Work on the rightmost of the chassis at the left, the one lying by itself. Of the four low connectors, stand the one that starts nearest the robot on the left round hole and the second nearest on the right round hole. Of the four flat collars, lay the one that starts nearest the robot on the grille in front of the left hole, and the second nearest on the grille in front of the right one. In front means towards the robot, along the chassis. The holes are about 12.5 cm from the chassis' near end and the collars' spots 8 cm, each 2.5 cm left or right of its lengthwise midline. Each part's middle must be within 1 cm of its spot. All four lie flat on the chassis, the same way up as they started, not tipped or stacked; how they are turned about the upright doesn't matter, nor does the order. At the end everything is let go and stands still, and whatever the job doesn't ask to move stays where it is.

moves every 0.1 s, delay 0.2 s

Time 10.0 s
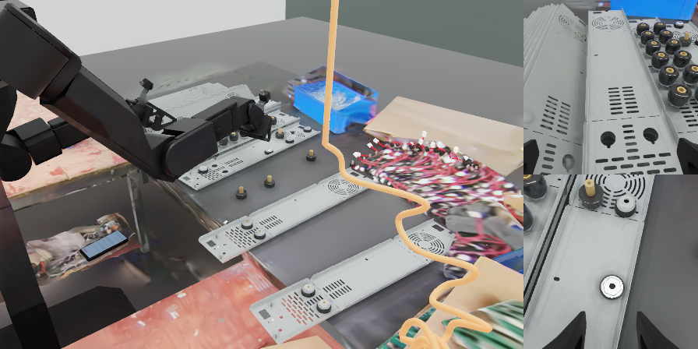C530 R499653570534577553584500446037e448618474 L421644592572537558563499422099e320640526

R506520500497501501500
R502512500
R498504502
R497500503
R498500502
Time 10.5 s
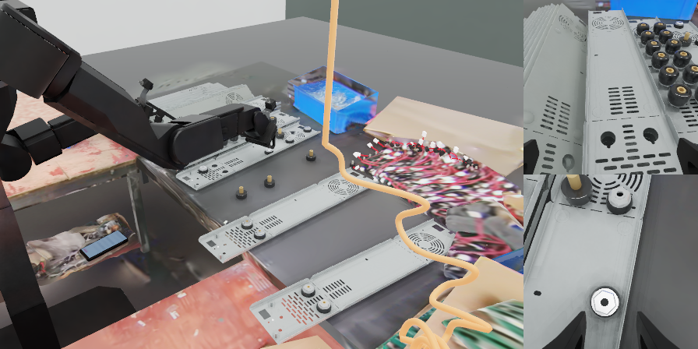C530 R502660571534579551583500445037e451613477 L421644592572537558563499422099e320640526

R498501501
R498501501
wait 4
R501503503
R503507506
R503509507
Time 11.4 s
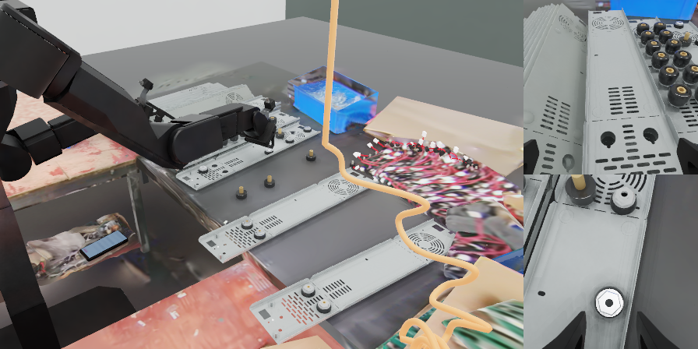C530 R501661572534579552583500445037e451613478 L421644592572537558563499422099e320640526

R503511506
R502511504
R502510502
R501507500
R500504499
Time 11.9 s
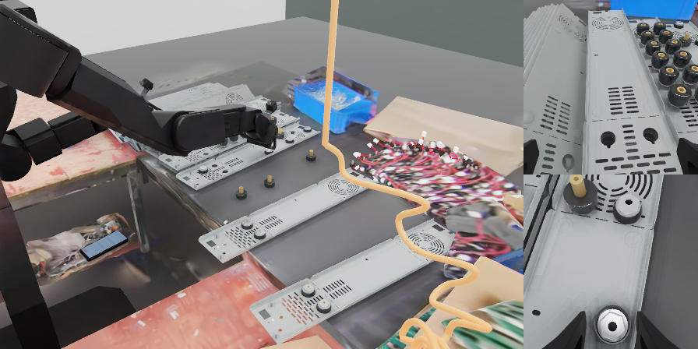C530 R503664576534578552584500445037e452608483 L421644592572537558563499422099e320640526

R499502499
R499502499e504498499
Re504497499
R504502496
R504501496
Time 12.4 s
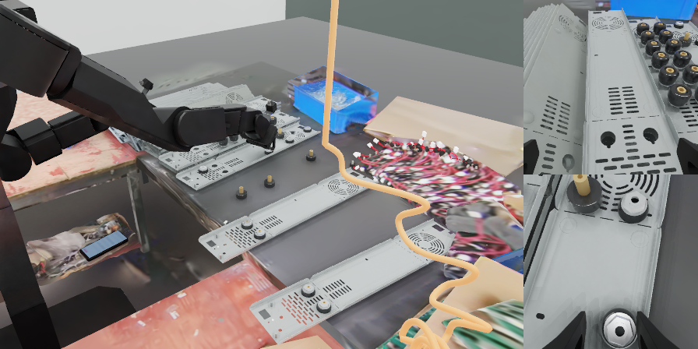C530 R502665577533579552584501445037e453606485 L421644592572537558563499422099e320640526

R504500497
R503500497500501501464
R504500497500501501464
R503499498500500500480
R501499499500500500483
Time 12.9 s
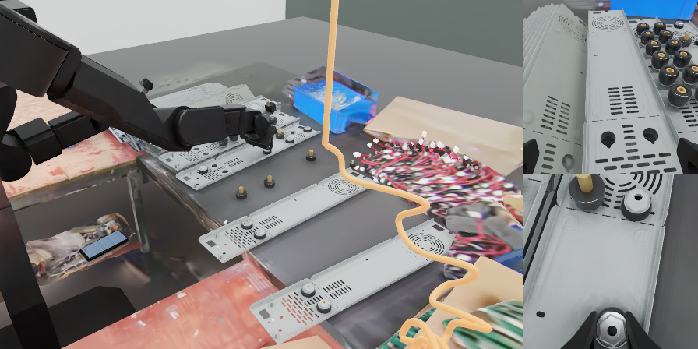C530 R502665577533579552584501445020e453605485 L421644592572537558563499422099e320640526

R501499499500500499483
R499500500500500500483
hold
hold
hold
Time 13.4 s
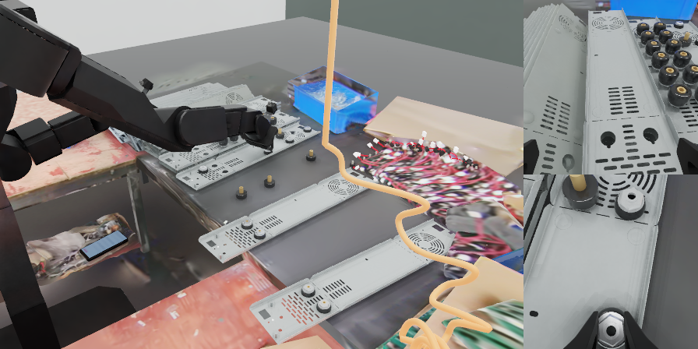C530 R503665576533579551584500445018e454605484 L421644592572537558563499422099e320640526

hold
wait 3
R498495502
R496490504
R490484496501492499490
R483485485501485499490
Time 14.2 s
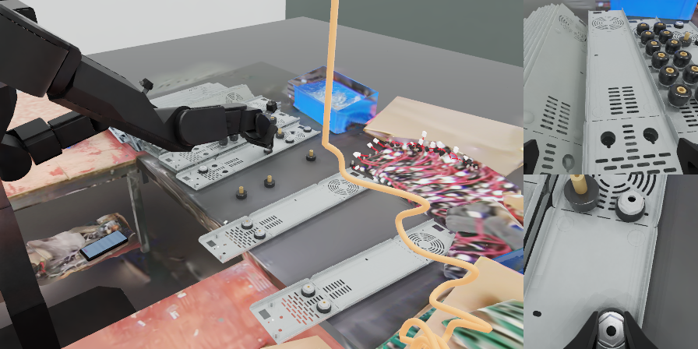C530 R503663577533579551583501445018e454606483 L421644592572537558563499422099e320640526

R479492469502481499490
R474495463501477499490
R471491465502474498490
R471489467502474498490
R471492466501475498490
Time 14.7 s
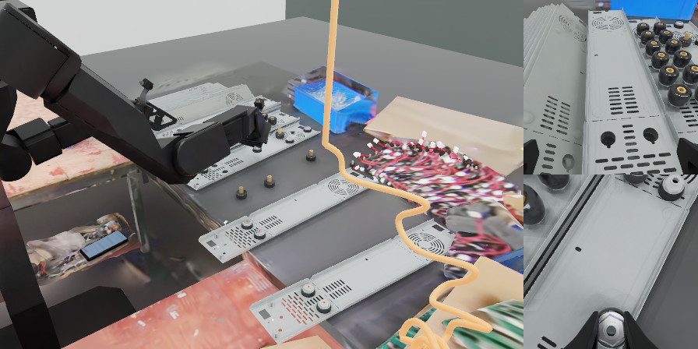C530 R492658565514579559597501476018e455615465 L421644592572537558563499422099e320640526

R470497464500474499490
R469502463500474500490
R471503463500475499490
R470505466499476499490
R469507468499477500490
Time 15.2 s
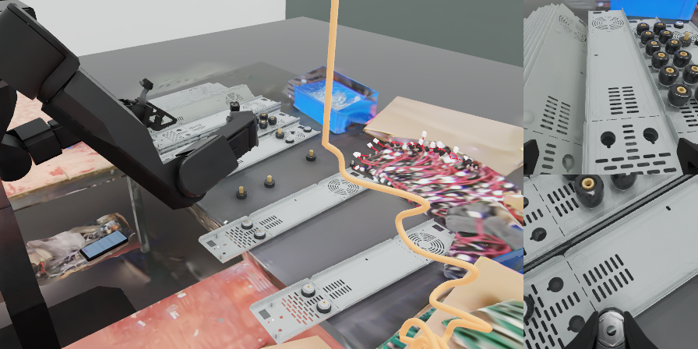C530 R476654548484578561597500525018e460616447 L421644592572537558563499422099e320640526

R472509478499482501490
R477512485499487500490
R481515497500493501490
R486518504
R487516507
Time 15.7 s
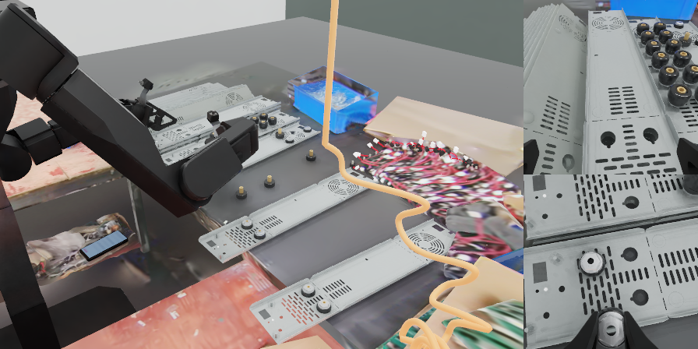C530 R464656537466578553583499555018e463614440 L421644592572537558563499422099e320640526

R486515508
R488511506
R491509503
R493507502
R493507502
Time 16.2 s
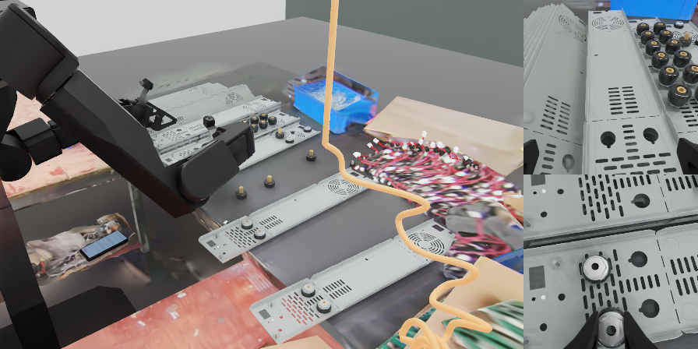C530 R462660538467578552583498556018e462615442 L421644592572537558563499422099e320640526

R493507502
R493507502
R494505501
R497503501
hold
hold
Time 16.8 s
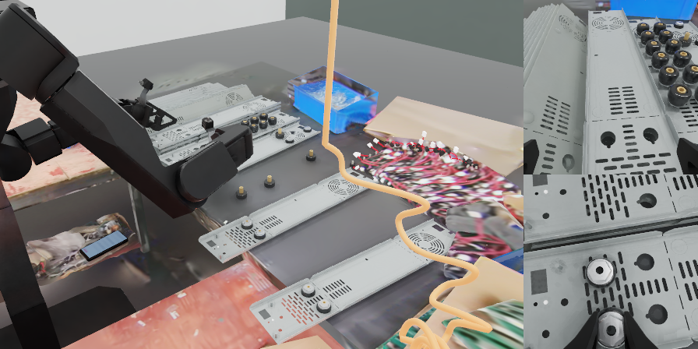C530 R460661539465578552583500556018e461616442 L421644592572537558563499422099e320640526

hold
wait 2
R499502500
R499504499
R498506498
R497507498
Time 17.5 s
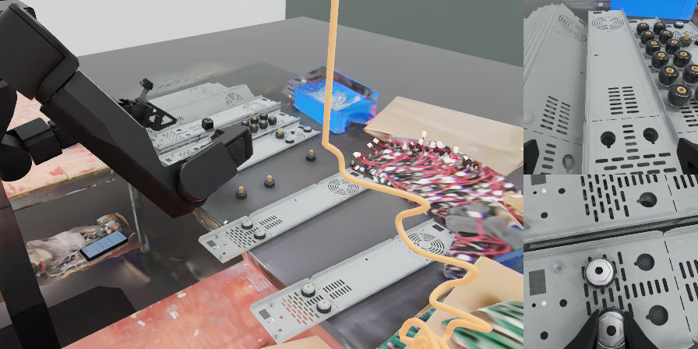C530 R460662539466578552583499556018e461616442 L421644592572537558563499422099e320640526

R497506498
R498503499
R499502499499500500515
R500501499499500500515
R499500500500500500513
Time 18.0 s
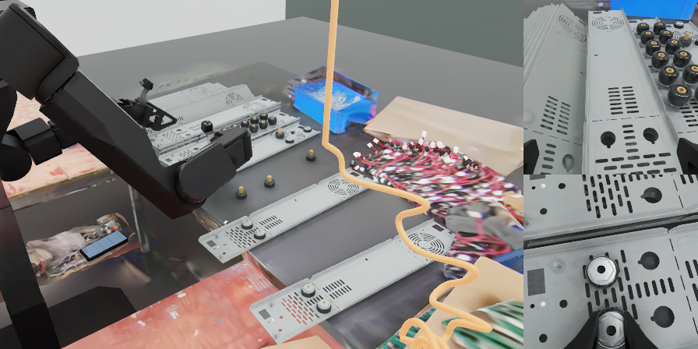C530 R460664539466578552583500556018e460617442 L421644592572537558563499422099e320640526

R500499500
R499491500
R500484500
R511478487501507499500
R524475473500514498500
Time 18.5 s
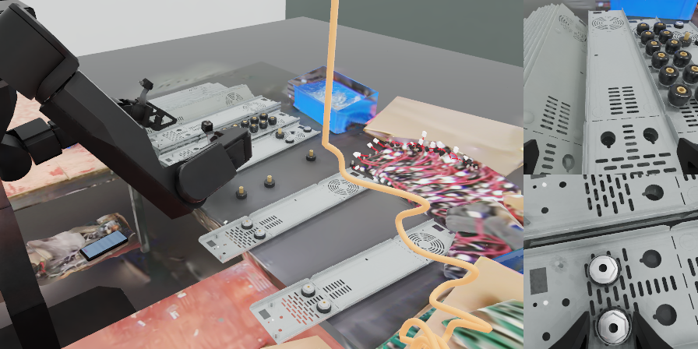C530 R459663538465579550583501555031e460617441 L421644592572537558563499422099e320640526

R536479453499519497500
R544482446498522497500
R541482448499522497500
R540483452499522496500
R532489462499518496505
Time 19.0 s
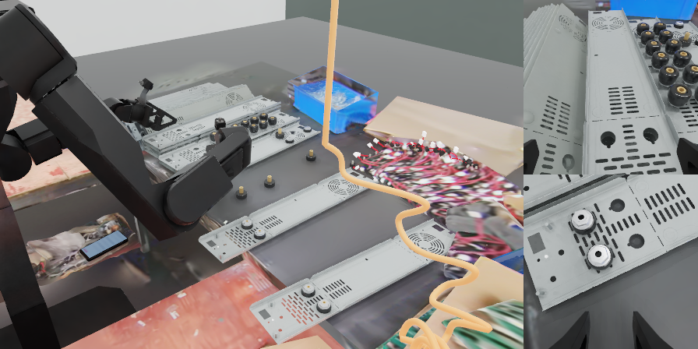C530 R471656522481581555596503528031e458618424 L421644592572537558563499422099e320640526

R527495470500515497505
R516503489500508498500
R509509500500502498500
R506509507
R503510507
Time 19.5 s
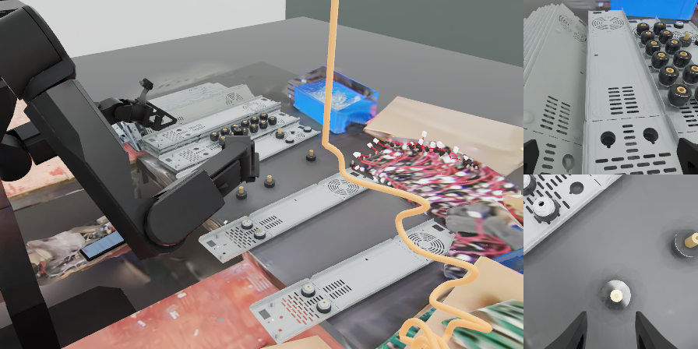C530 R482656509497583556600501504035e453618411 L421644592572537558563499422099e320640526

R500504506
R503499502
R504497501
R504497501
R504496501
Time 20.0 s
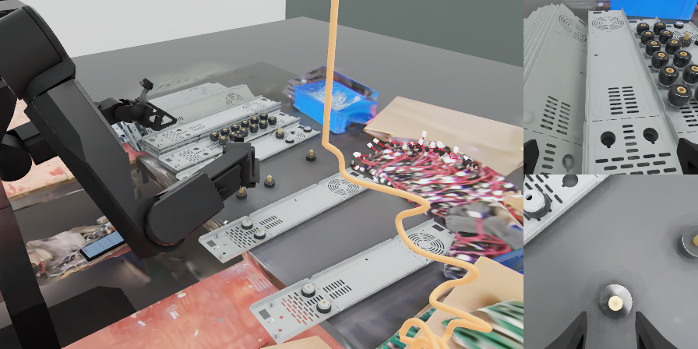C530 R482660511497583556600501503035e453619413 L421644592572537558563499422099e320640526

R504496501
R504496501
R504496501
R503497501
R502499500
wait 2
R501504503
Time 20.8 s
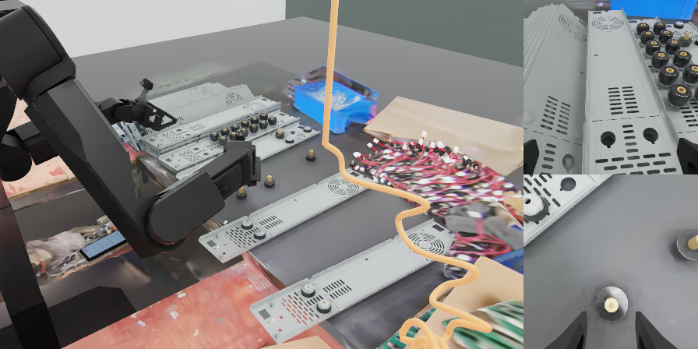C530 R483660511498583556600501503035e453619413 L421644592572537558563499422099e320640526

R500508506
R497510510500500501492
R494511512500500501492
R496509511
R497507509
R498504506
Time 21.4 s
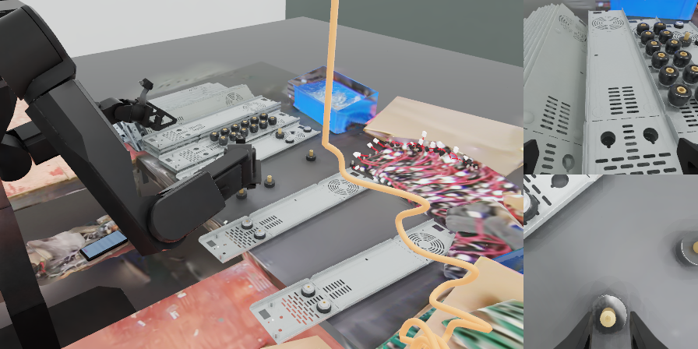C530 R483663513499583555600500503027e453620416 L421644592572537558563499422099e320640526

R497501505
R497500503501499501473
R497500502501499500473
R498500501500500500488
R498500501500500500491
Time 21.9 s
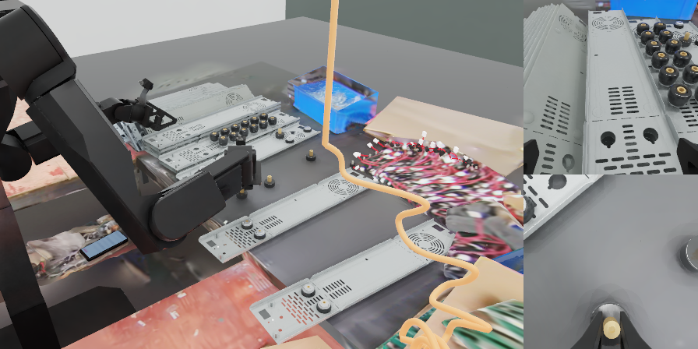C530 R483665515498583556600500503011e453620417 L421644592572537558563499422099e320640526

R497500502501500501491
R497500502501500501491
R497500501
R497500501
R497500501
R497500501
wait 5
R500494501
R500488502
R493482516
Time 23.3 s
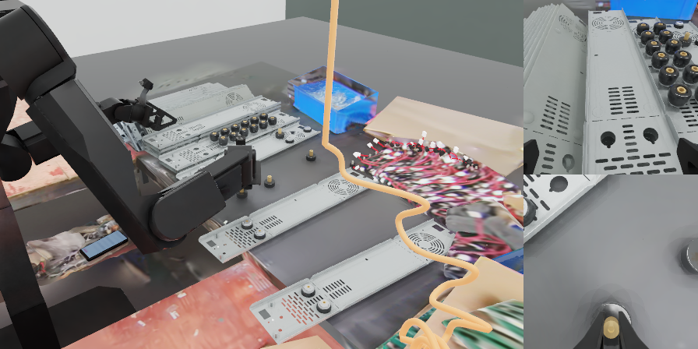C530 R483665515498583556600501503010e453620418 L421644592572537558563499422099e320640526

R486478530501499499491
R476475551503497499491
R472475563503496498491
R470483562501496498491
R470490558501496499491
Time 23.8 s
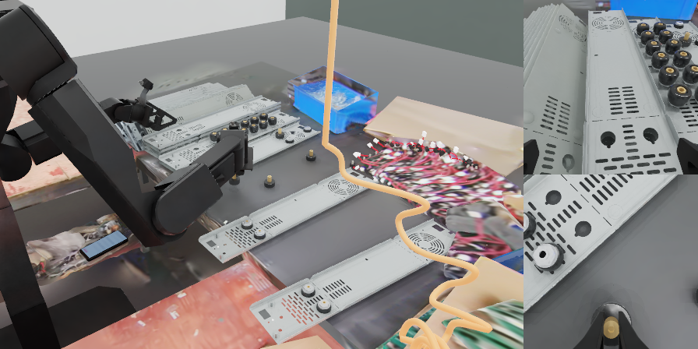C530 R476658528497583555600502503010e452623427 L421644592572537558563499422099e320640526

R478501543
R484508530
R491514516
R493515511
R496513507
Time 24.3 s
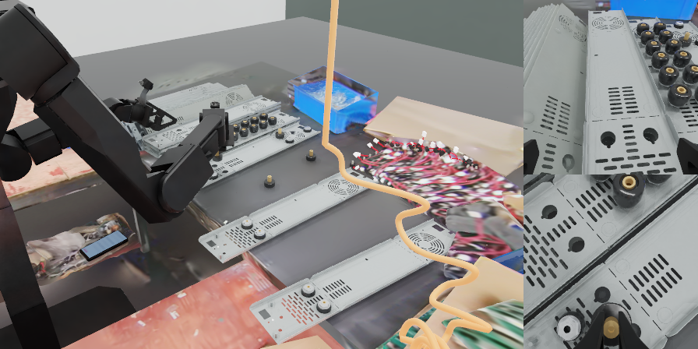C530 R463656551495582557600501507010e449625447 L421644592572537558563499422099e320640526

R497512505
R499508502
R501506500
R502503499
R502503499
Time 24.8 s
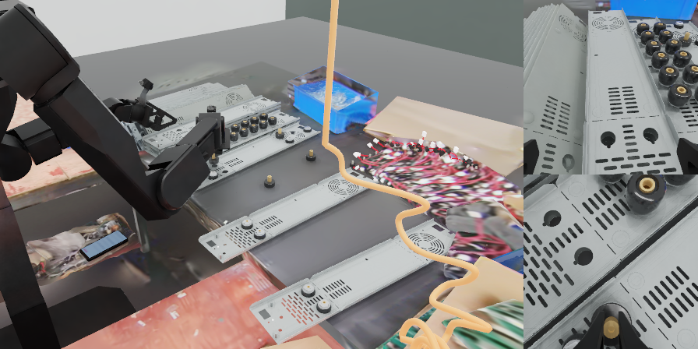C530 R460660554495582557600501507010e448626450 L421644592572537558563499422099e320640526

R502503499
R502503499
R502502500
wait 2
R501498501
hold
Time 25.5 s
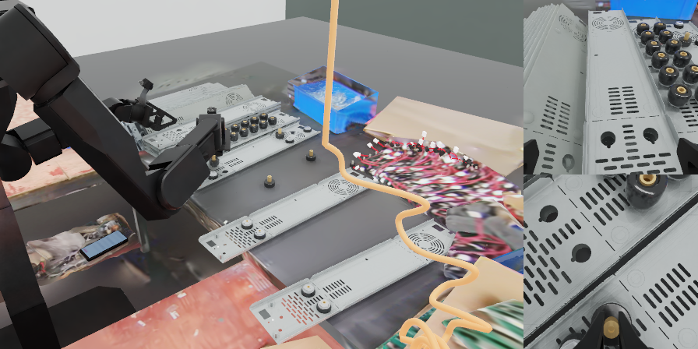C530 R460661554495583556600501507010e448626451 L421644592572537558563499422099e320640526

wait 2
R500501501
R499503501
R499504501
R499504501
R500503500
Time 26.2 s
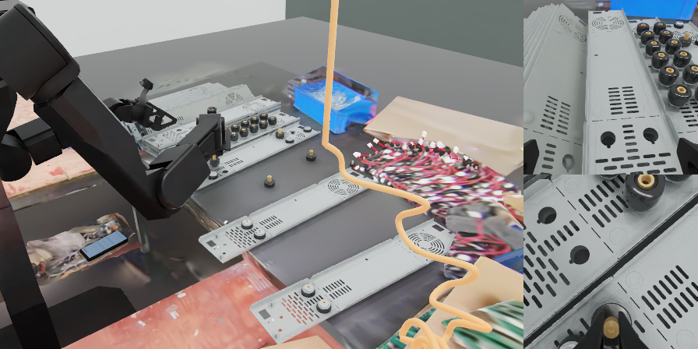C530 R461661555496583556600500507010e448626451 L421644592572537558563499422099e320640526

R500502500
R500501500500500500521
R500501500500500500521
R500500500500500500517
hold
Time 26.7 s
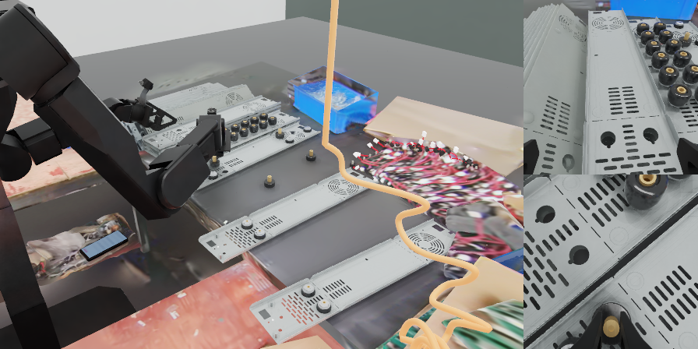C530 R461662555496583556600500507020e448626451 L421644592572537558563499422099e320640526

R500494500
R499488500
R511480492
R522473484
R546476469502503498500
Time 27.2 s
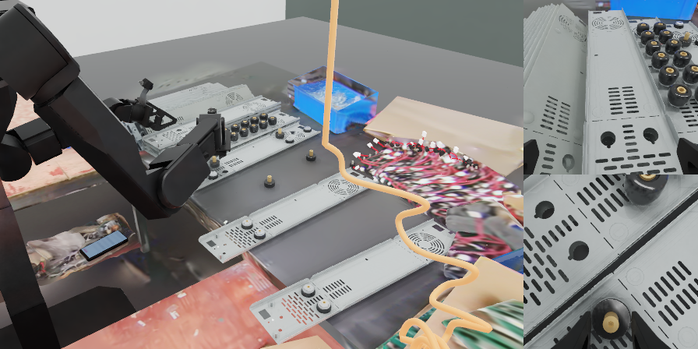C530 R460661554495584554600501507029e449625450 L421644592572537558563499422099e320640526

R563483455501504498500
R566489450500504498506
R566492451499505498506
R563497454499505500505
R562500455499505500500
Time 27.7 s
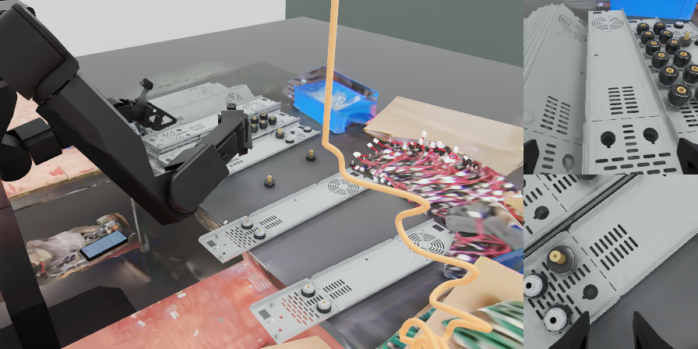C530 R478652539495582556600501508033e457619439 L421644592572537558563499422099e320640526

R553506463499505500500
R544510472499505500500
R525515487498503500500
R514517497498503500500
R505515503
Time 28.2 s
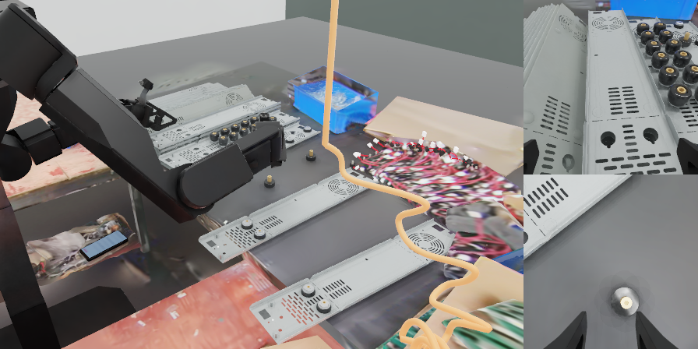C530 R500654525497582557600500505035e465612431 L421644592572537558563499422099e320640526

R499514505
R497508505
R500503501
R502500499
R502500499
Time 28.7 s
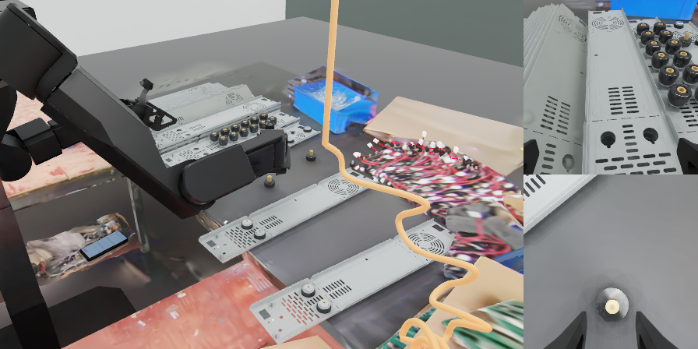C530 R502659526498583556600500503035e466611433 L421644592572537558563499422099e320640526

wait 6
R500504502500500500496
R500508505
R497511507500500501493
R495512510
R496510509
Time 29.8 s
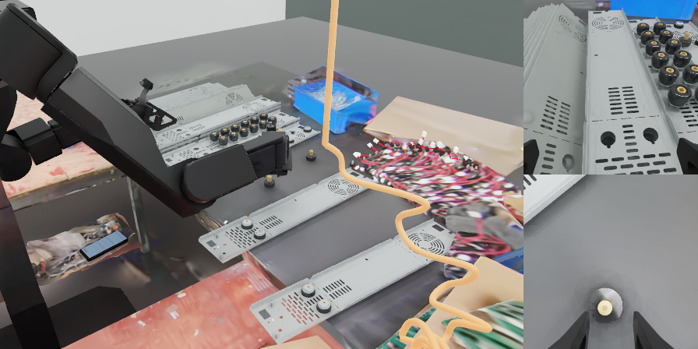C530 R503661527499583556600500502031e466611434 L421644592572537558563499422099e320640526

R498508508
R499503506
R497501503
R497500502500500500473
R497500501501499500473
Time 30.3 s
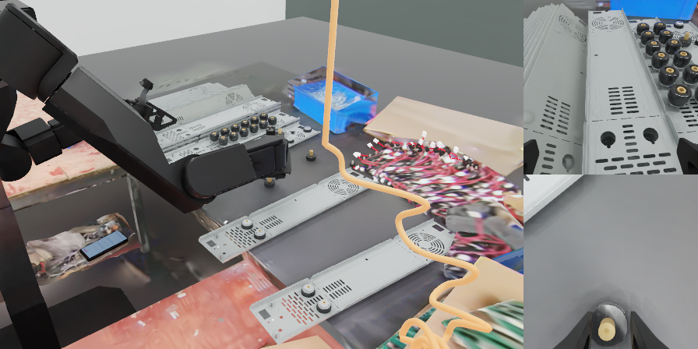C530 R503665529498583556600500502028e466611438 L421644592572537558563499422099e320640526

R497500501501499500488
R497500500500500500491
R498500500500500500491
R497500501500500500491
R497500501
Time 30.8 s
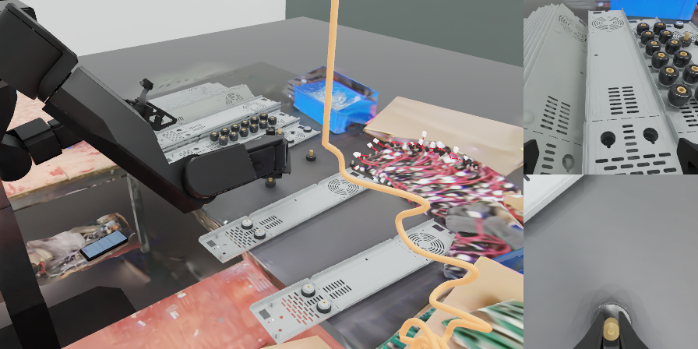C530 R503665529498583556600500502010e466611438 L421644592572537558563499422099e320640526

R497499501
R498499502
R500500501
hold
hold
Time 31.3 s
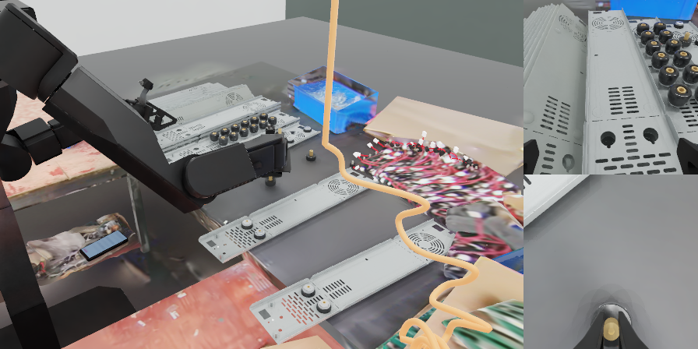C530 R503664530499583556600499503010e466611438 L421644592572537558563499422099e320640526

R499493500
R499485500
R495464502502499500491
R493449500
R473449505503498498491
R454459506503498498491
R441493517503497499491
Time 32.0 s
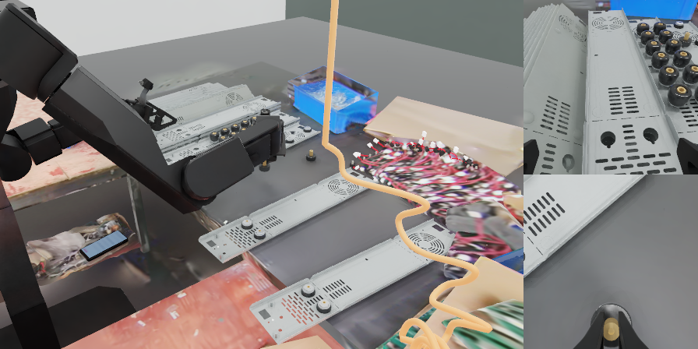C530 R497651532497584555600502504010e465612437 L421644592572537558563499422099e320640526

R440518528503496499491
R451530529501497501491
R463530522500497502491
R482525512
R490523507
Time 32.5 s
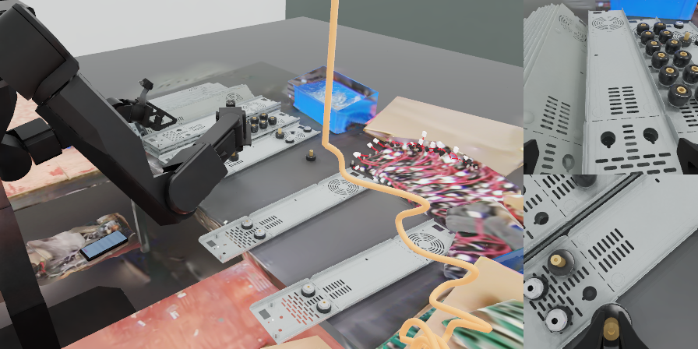C530 R475651542497582557600499507010e456621440 L421644592572537558563499422099e320640526

R491520504
R491518503
R494514500
R496510498
R498508497
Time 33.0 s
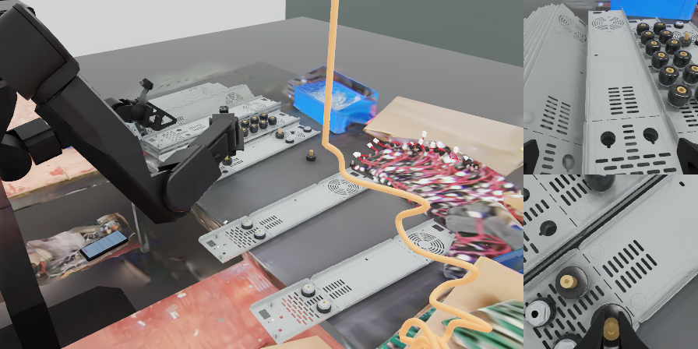C530 R470657547497582557600499507010e453623444 L421644592572537558563499422099e320640526

R498508497
R498508497
R498508497
R498507497
R499504499
hold
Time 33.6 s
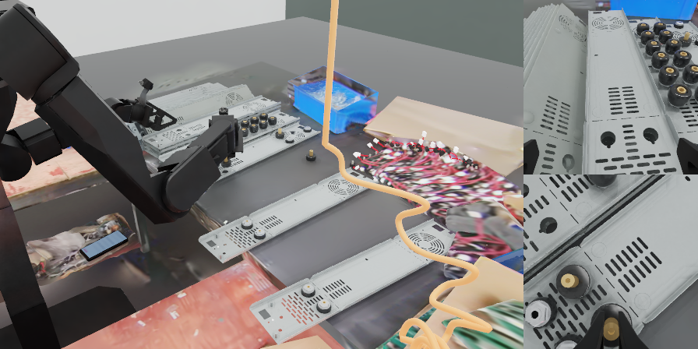C530 R470659547496582557600500507010e452623444 L421644592572537558563499422099e320640526

hold
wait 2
R499502499
R498505498
R498507498
R498509497
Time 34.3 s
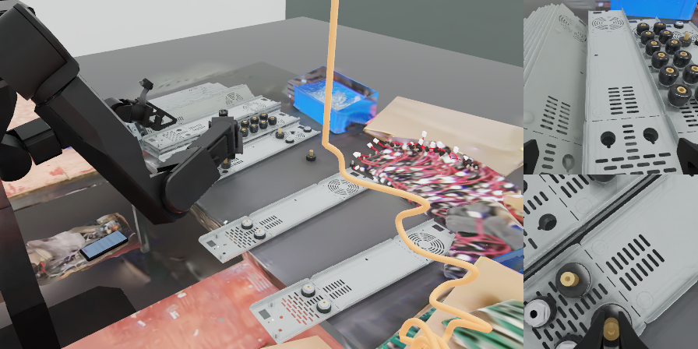C530 R470659547496582557600500507010e452623444 L421644592572537558563499422099e320640526

R499507497
R499505498
R499503498499500500521
R499501498500500500521
R499500499500500500517
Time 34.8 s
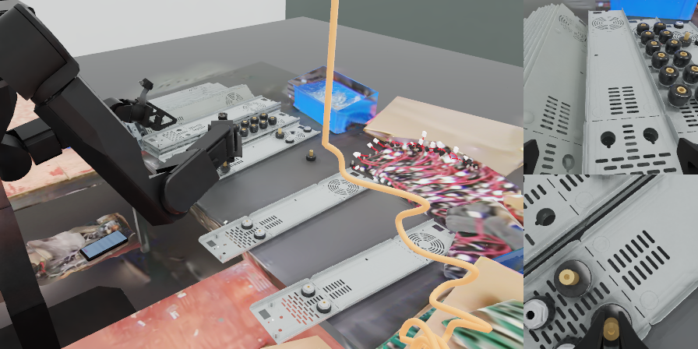C530 R469662546496582556600500507011e452624444 L421644592572537558563499422099e320640526

hold
R500493499
R500486499
R495472490502500500524
R493462480502500499524
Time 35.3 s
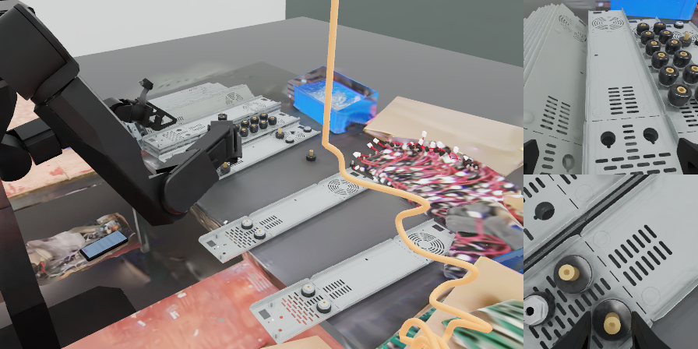C530 R469662545496584555600500507029e451624443 L421644592572537558563499422099e320640526

R492463470503501498536
R496468463503502498525
R496480471503501499536
R500489482502500498525
R504494491501501499513
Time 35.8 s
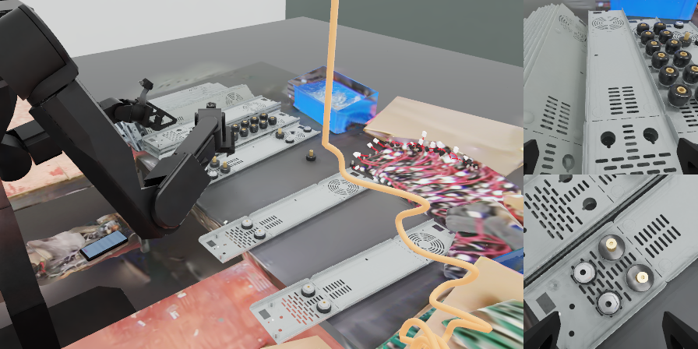C530 R462650535495583555600501508081e449626434 L421644592572537558563499422099e320640526

R506494494e506495492
R507496495e506495493
R506497494
R504496498
R504496498
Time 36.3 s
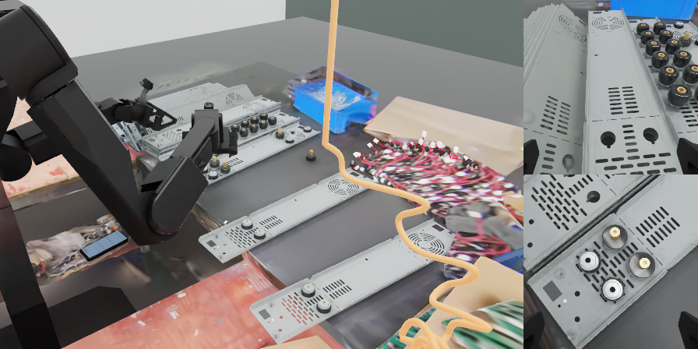C530 R461649532495583556600501507099e449626430 L421644592572537558563499422099e320640526

R504496498
R503498499
R501499500
hold
hold
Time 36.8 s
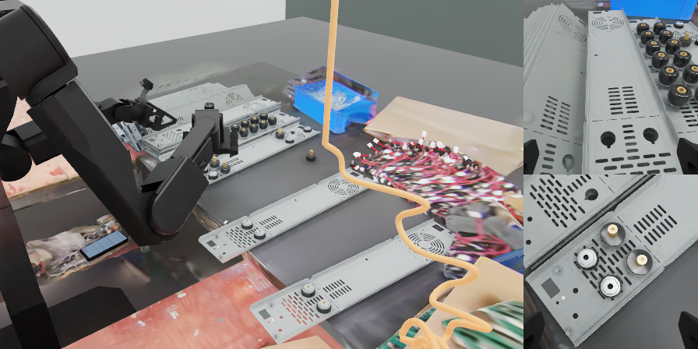C530 R462648531496583556600500507099e449626429 L421644592572537558563499422099e320640526

hold
hold
hold
hold
hold
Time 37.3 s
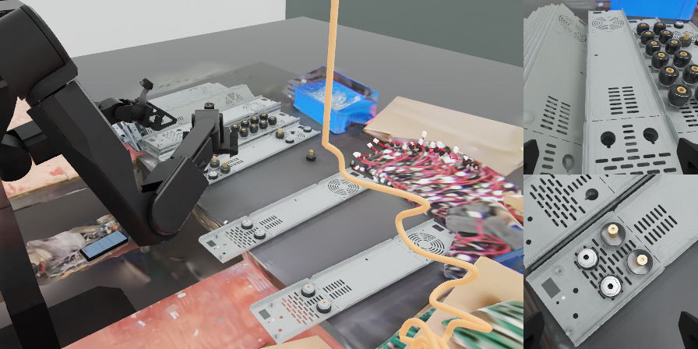C530 R462648531496583556600500507099e449626429 L421644592572537558563499422099e320640526

hold
hold
hold
hold
hold
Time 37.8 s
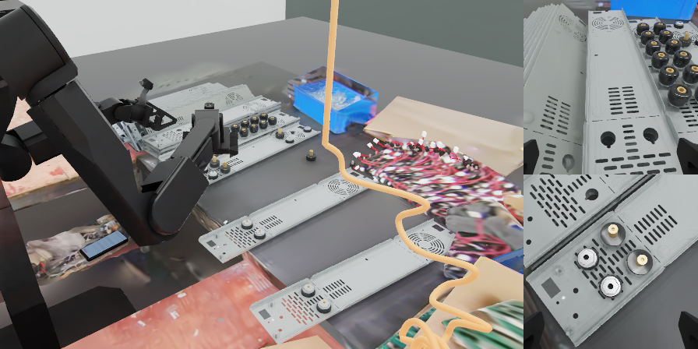C530 R462648531496583556600500507099e449626429 L421644592572537558563499422099e320640526

done
